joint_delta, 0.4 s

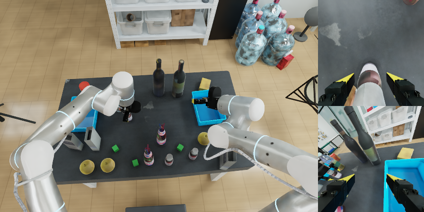R joints 38 -27 -34 124 -13 89 2, 698 -269 201, 60 51 -62, 30 -86 -41, 73. L joints -9 -56 4 70 49 19 70, 696 153 55, -1 1 -100, -99 17 1, 70. Camera 95 -17 1204, 50 -2 -87, -4 -100 0

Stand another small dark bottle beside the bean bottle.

R749487198557479425641499 L453548489479476420516501
